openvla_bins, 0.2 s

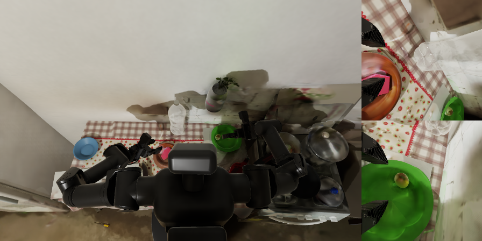R 308 107 1422, -45 22 86, 88 -5 47, 65. L -152 156 1378, 50 -12 86, 72 60 -34, 55. Camera 1399, -1 -49 -87

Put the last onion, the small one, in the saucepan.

123 129 132 128 125 125 159 128 128 128 128 128 128 133
